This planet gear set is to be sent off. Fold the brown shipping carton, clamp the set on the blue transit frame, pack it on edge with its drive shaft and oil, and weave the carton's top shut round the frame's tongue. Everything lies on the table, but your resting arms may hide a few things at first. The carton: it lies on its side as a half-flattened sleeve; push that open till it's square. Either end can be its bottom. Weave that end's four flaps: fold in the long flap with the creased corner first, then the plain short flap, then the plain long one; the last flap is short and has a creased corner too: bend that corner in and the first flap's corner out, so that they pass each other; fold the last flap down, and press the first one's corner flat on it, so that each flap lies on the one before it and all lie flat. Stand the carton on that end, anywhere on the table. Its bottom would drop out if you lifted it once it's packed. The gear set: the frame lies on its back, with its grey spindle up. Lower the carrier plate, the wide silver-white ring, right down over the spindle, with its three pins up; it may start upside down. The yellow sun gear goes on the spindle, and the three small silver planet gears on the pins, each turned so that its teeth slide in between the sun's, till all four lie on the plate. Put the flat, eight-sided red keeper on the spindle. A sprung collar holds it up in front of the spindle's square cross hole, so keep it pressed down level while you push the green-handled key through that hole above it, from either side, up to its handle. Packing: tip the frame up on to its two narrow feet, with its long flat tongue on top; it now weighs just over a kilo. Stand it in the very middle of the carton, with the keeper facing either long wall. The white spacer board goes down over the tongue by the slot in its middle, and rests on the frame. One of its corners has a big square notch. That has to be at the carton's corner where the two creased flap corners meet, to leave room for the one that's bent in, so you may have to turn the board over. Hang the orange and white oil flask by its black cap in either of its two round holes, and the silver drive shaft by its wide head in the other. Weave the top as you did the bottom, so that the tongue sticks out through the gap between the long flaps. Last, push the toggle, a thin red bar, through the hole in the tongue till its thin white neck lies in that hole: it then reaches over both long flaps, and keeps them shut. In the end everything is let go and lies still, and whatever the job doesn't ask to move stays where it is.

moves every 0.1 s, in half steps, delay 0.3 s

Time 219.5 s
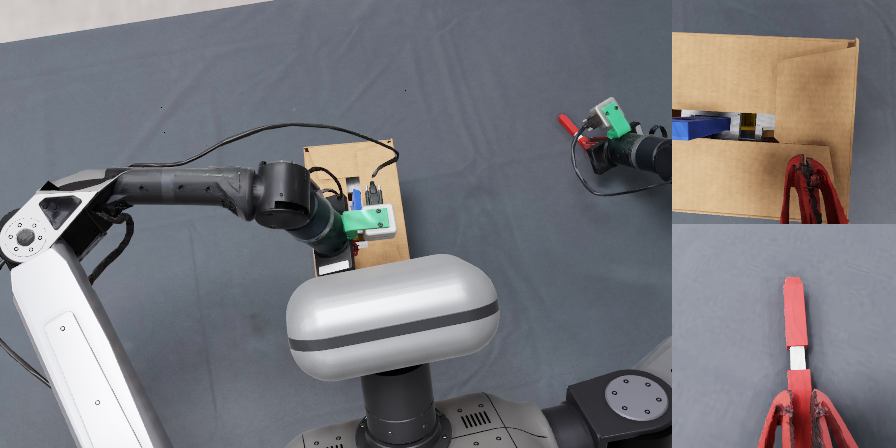C569 R613822415467577555585500552011 L502764343540592503510500400006

R476382496510486502490 L345492534504476456516
R458372484510480502490 L336494539502472458506
R441370477509476504490 L367502528500476469500
R434376471507476503490 L401506520498480479500
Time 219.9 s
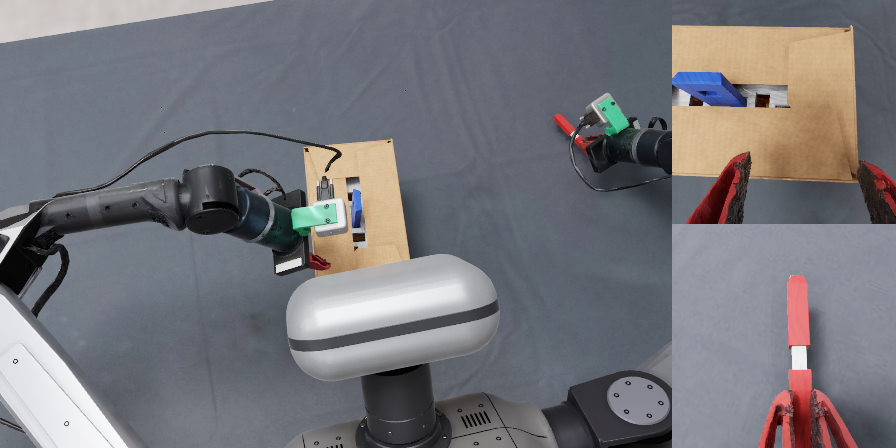C569 R607810411462579549580501560011 L485760346563577508510502401059

R423386465507472505490 L448506507498490489500
R416392462509470506490 L471508505499494496500
R406404458509470506490 L486504501
R399412455507470505490 L487504502498498498500
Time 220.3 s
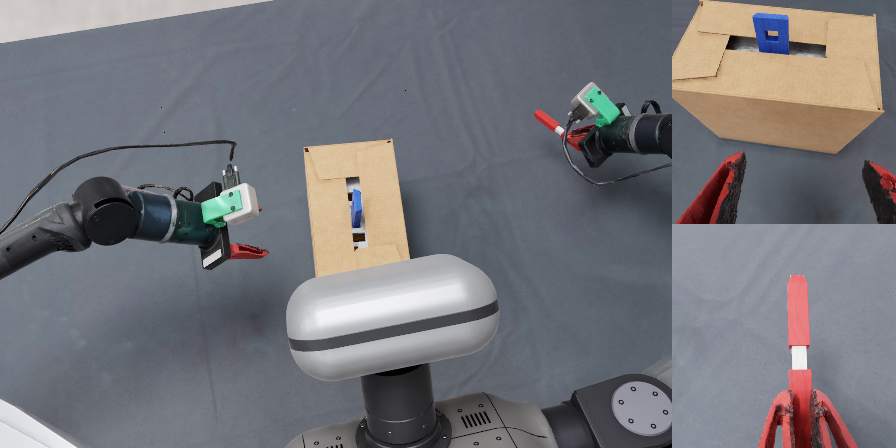C569 R592790402452578540566502575011 L467759349574565515521499402060

R391424451507468507490 L489504502
R387432450507466507490 L492506501
R382444445505464507490 L496504499
R380450443505464507490 L496504499
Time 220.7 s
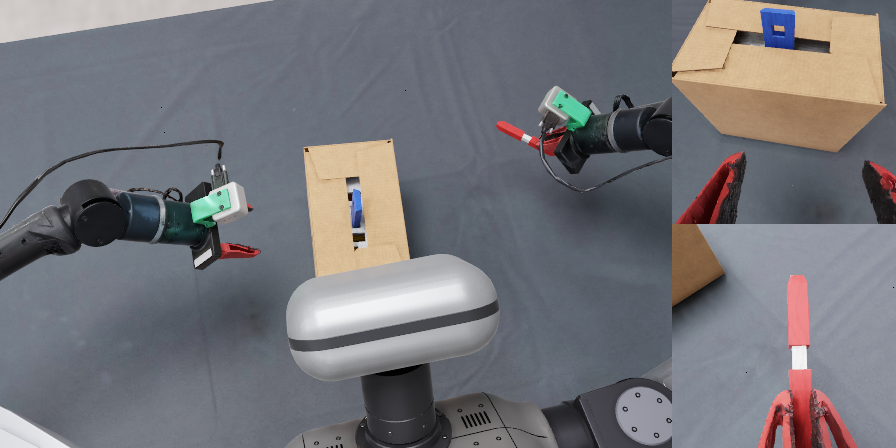C569 R576777392445577531550502586011 L466759350575564515520499402060

R380460443507462505490 L496504501
R382466443507462507490 L496504501
R388472447505462507490 L498504500
R393476450505462507490
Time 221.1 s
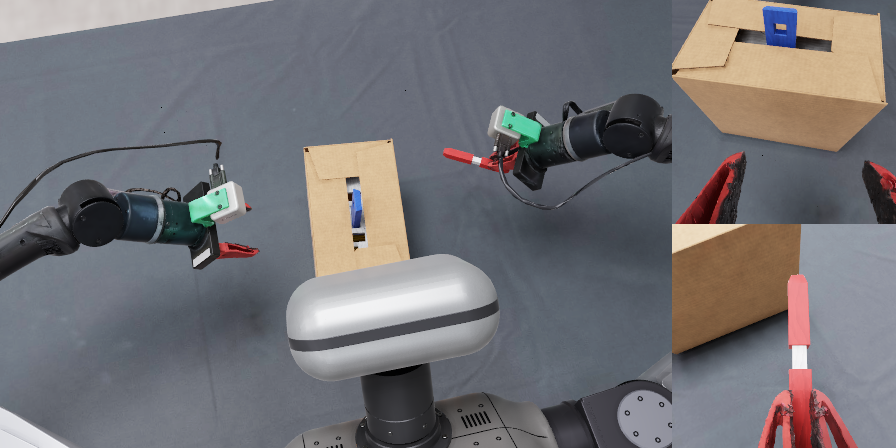C569 R551770378437576514524502597011 L465759350575564515521499402060

R419478467505472507490
R444482482503482505490
R470482496503490505490
R483482503505496505490
